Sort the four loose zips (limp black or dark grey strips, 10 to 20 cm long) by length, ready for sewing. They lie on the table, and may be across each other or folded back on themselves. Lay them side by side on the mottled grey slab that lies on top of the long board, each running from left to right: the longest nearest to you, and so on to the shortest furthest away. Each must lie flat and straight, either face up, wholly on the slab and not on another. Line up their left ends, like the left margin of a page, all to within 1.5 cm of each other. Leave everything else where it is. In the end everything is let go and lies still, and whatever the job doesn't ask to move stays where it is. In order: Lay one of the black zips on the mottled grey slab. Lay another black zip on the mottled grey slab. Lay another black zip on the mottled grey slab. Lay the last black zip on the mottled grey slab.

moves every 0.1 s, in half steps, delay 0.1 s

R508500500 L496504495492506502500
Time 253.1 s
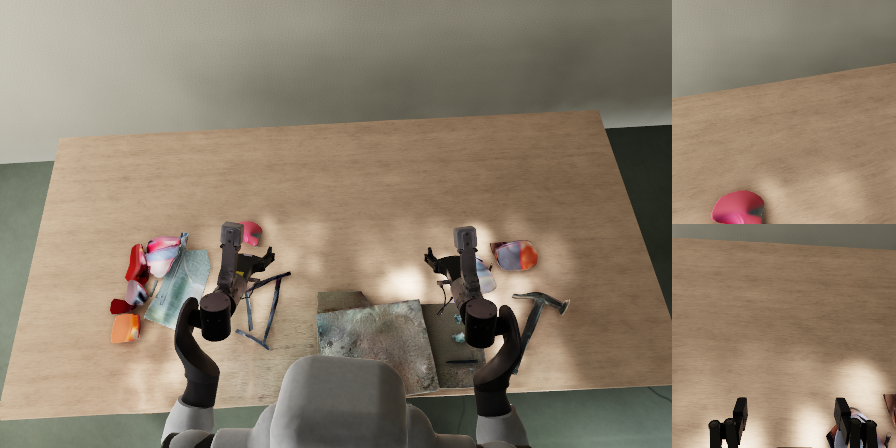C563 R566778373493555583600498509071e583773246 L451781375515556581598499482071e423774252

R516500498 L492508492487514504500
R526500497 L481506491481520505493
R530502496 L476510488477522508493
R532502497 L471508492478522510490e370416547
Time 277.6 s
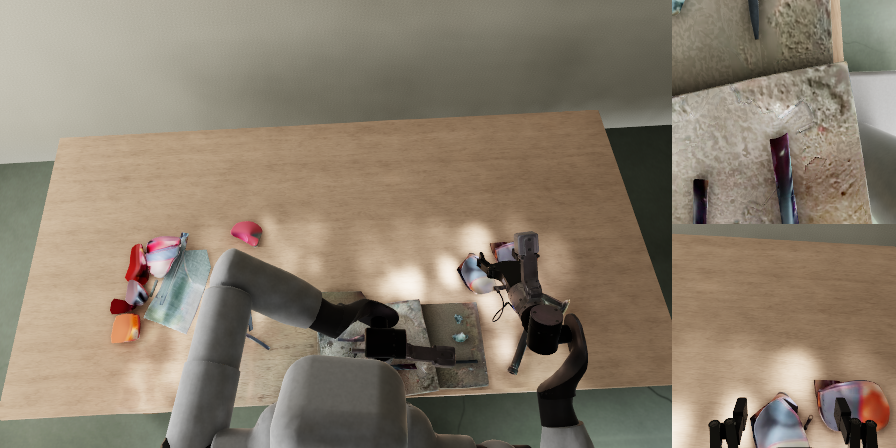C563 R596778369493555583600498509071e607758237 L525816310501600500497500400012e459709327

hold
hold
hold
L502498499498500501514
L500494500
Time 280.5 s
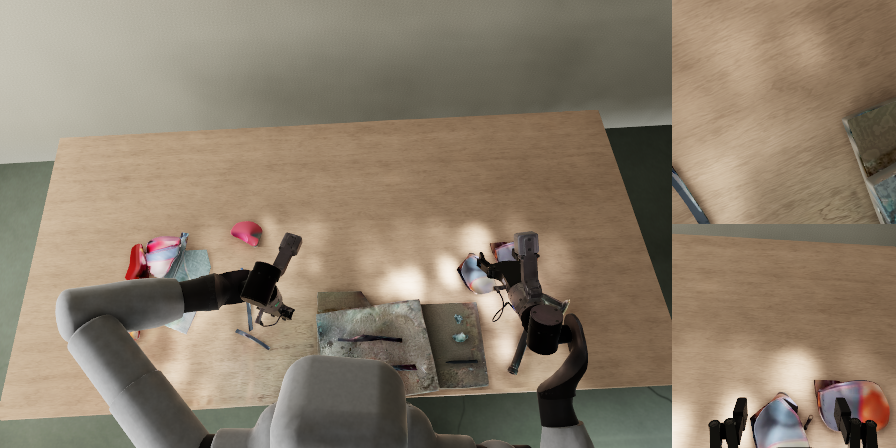C563 R596778369493555583600498509071e607758237 L463809343503600507596499472023e399703309

L438502530500462500504
L447502527502468499500
L462502519501476498500
L469502515499480498500
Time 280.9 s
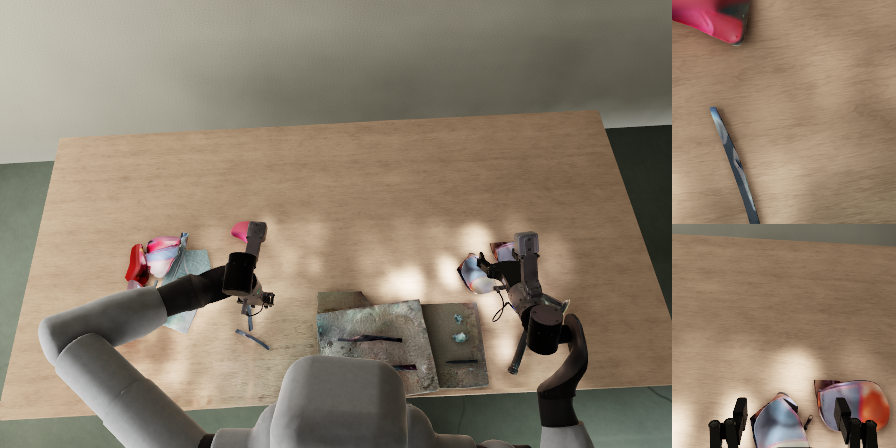C563 R596778369493555583600498509071e607758237 L451809349501600509600500495026e392709302

L471502514500482500500
L476504511500484500500
L479502508500488500500
L483500507500490500500
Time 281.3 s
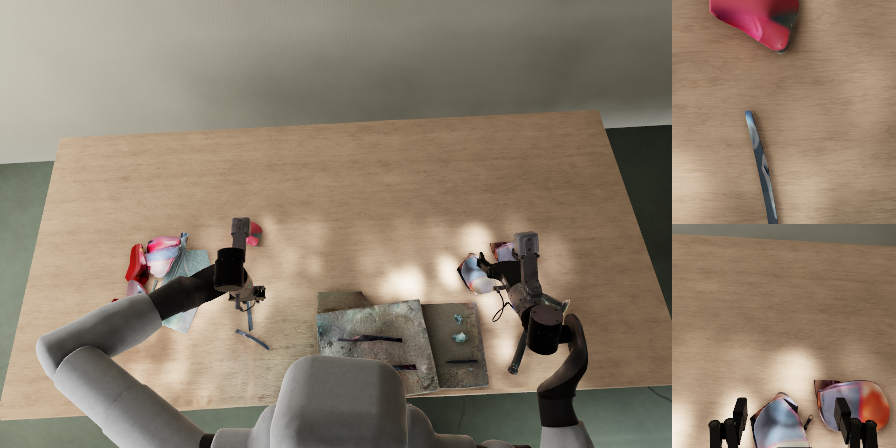C563 R596778369493555583600498509071e607758237 L446809352500600509600500507026e389715298

L487500506500492500500
L489500505500492500500
L485500506500492500500
L485500506500492500500
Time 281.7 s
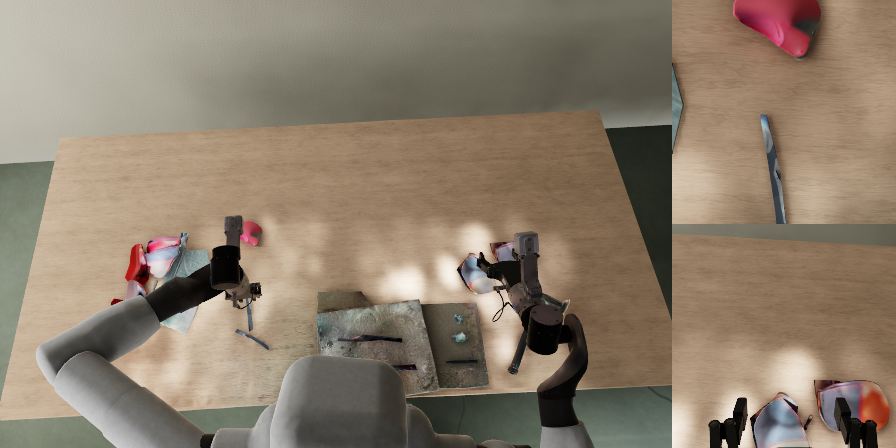C563 R596778369493555583600498509071e607758237 L443809353499600509599500512026e389718296

L488500503
L494500502
L496500501
hold
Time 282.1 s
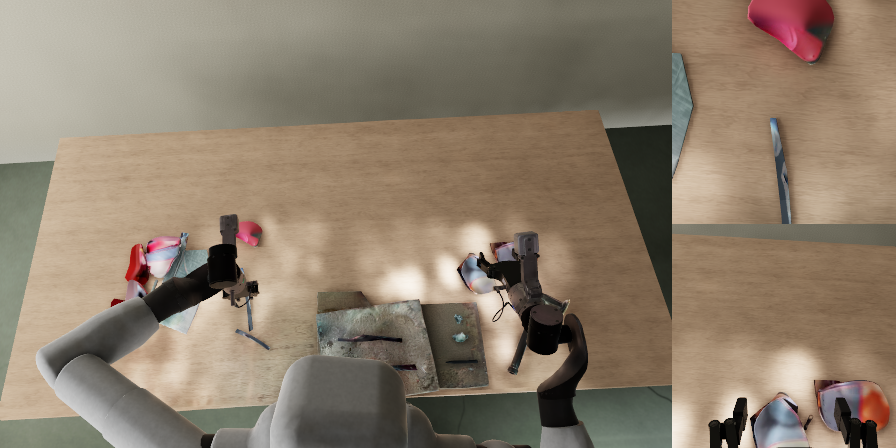C563 R596778369493555583600498509071e607758237 L442809354499600510599500515026e388720295

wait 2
L497520505496496499500
L496540509491494498500
L499548511491494498500
L501540510493494498500
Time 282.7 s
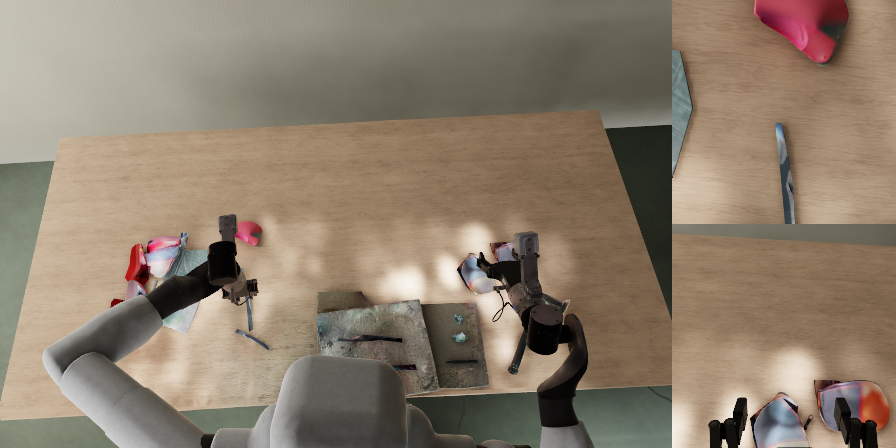C563 R596778369493555583600498509071e607758237 L441814355499600506598500518026e390722296

L500532508493496498500
L499526504496498499500
L501516504
L501512502498498499500
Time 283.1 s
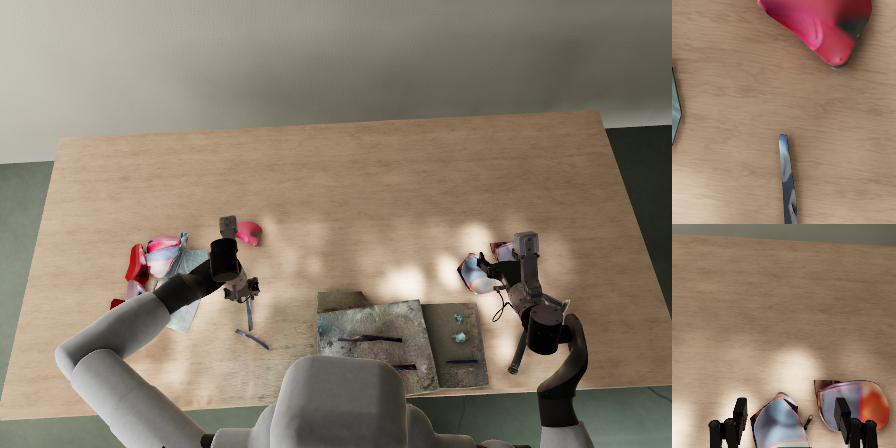C563 R596778369493555583600498509071e607758237 L441820357500600502598500521026e393726299

L501514502
L502516501
L502516501
L502512499e505518496
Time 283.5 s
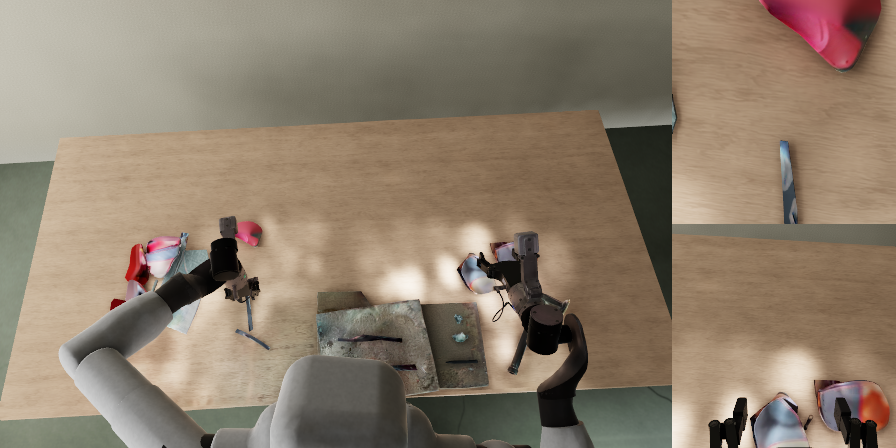C563 R596778369493555583600498509071e607758237 L441823357500600501598499522026e394727299

L499510498e505520495
L502510499
L502508499
L502504499
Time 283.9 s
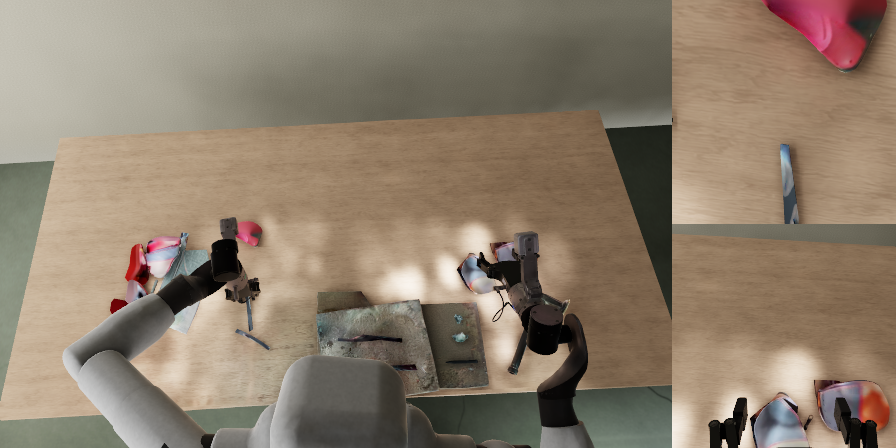C563 R596778369493555583600498509071e607758237 L440824358500600501598499521026e394729299

L501504498
L501504498
L501504498
L501504498
L501504498
L501504498
L501504498
L501504498
L501504498
L501504498
L501504498
L501506498498500501487
L501508498498500501487
L503508495500500500478
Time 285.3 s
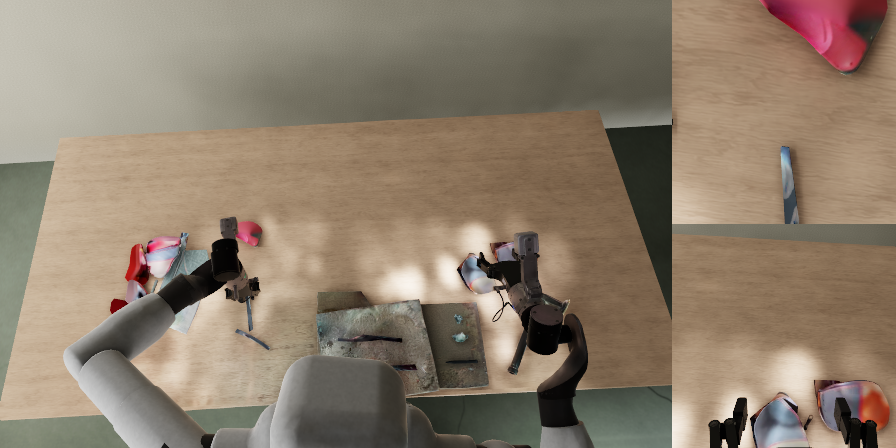C563 R596778369493555583600498509071e607758237 L440825358500600501598500522019e395729299

L503508495499500498485
L503506495498500499491
L503504495498500501491
L503492495500500500491
